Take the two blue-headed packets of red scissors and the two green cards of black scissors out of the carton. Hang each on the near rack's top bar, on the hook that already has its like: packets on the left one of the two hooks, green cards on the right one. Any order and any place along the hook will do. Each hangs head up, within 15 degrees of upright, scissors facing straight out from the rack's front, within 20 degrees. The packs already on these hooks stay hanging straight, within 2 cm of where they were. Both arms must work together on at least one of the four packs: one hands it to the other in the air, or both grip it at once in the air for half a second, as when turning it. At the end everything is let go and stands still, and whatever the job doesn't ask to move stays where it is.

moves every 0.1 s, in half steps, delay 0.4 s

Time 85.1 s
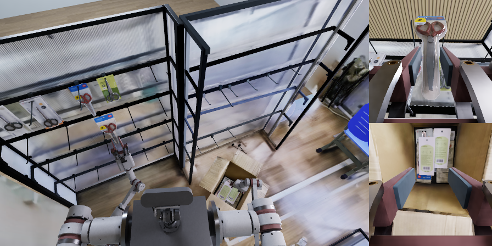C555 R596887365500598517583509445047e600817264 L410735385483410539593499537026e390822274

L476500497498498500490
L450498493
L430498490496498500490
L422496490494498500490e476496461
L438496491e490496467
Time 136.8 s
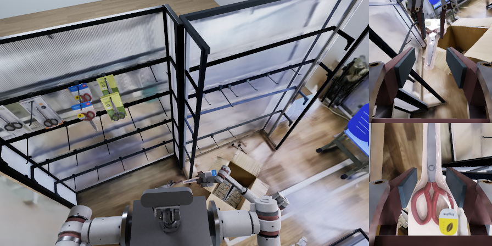C555 R523852371470590531478462590041e623809313 L500845360583532546529546416044e368818262

hold
hold
L519508511502502502500
L539514524504504502500
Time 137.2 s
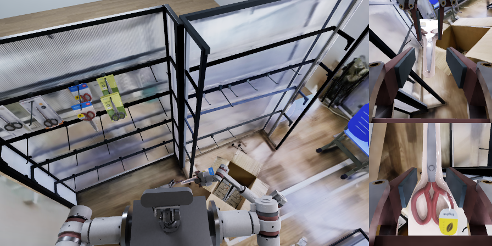C555 R519850371468590530471460587041e621809315 L501846361583531546529546416044e369818263

L538514528
L531518526
L519516517
L511508511
L504504504
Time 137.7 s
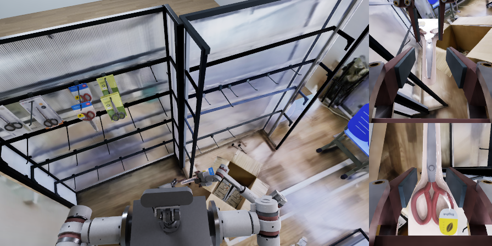C555 R519850371468590530471461587041e621809315 L505848363583532545528547416044e372819267

hold
hold
hold
L500500500502500500460
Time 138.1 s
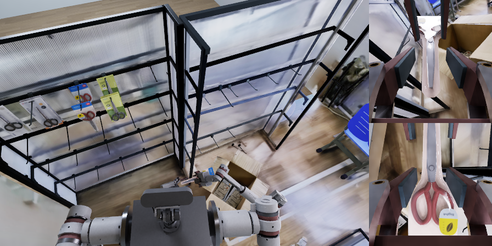C555 R519850371468590530471461587041e621809315 L509851367583532545527547416044e376820271

L500500498502500500460
L500500498500500500467
L500498500500500500474
L500500498500500500474
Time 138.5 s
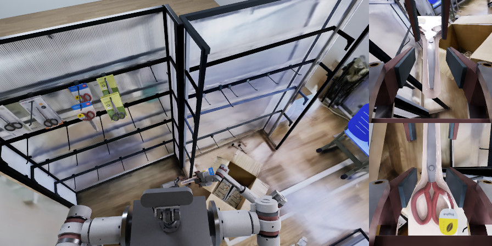C555 R519850371468590530471461587041e621809315 L509850367583531545528548416039e376820272

L500500498500500500474
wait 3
R511472491500500500514
R523442481500500500508
R577446492502500500507
R626460507
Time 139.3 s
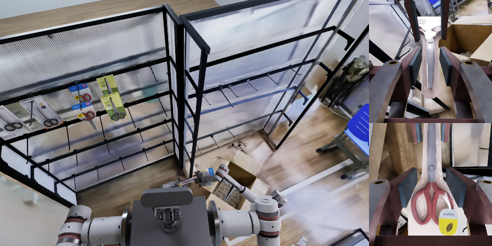C555 R519850371468590530471461587041e621808315 L509850367584531545528548417026e376820271

R621482513 L472502490
R590494511e565468448 L445502481
R546498505e526490465 L410504467
R516500501 L386506458
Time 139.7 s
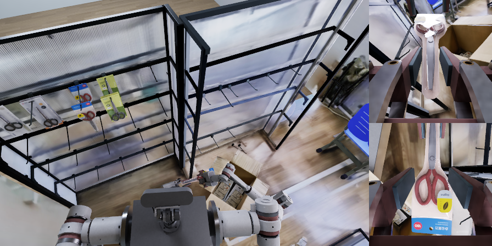C555 R530841369467590530470460587048e628805314 L510850366584531545527548417026e375820271

L376510455
L378506455502500500490
L385476472513490491490
L391450488519482483490
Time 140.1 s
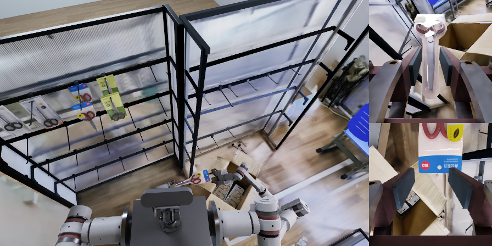C555 R545840370468590530470460587048e641799305 L496850362584530545528548417026e362816267

Re490510491 L411422507527476476490
Re488512491 L429404524534470472490
L438398529536468468490
L440396531536468468490
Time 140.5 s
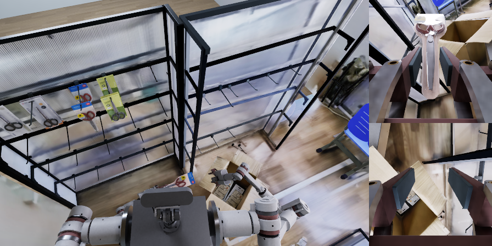C555 R545839370468590530470460587048e641799305 L473848356583526550532551420026e341805260

L442396533536466468490e571524450
L442394533536466466490e584532461
L440396533536468468490
Re488510491 L440394535538468468490
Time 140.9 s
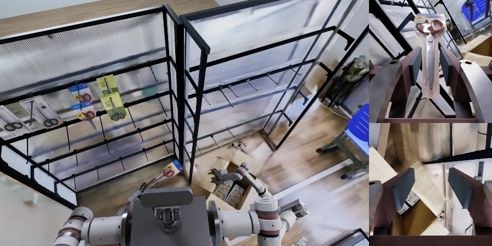C555 R545839370468590530471460587048e640800304 L457827360573493568559558443026e341801245

Re486512491 L442390535538466466490
L442390535538466466490e613542522
L440390533538468466490e618540537
L440390535538468468490
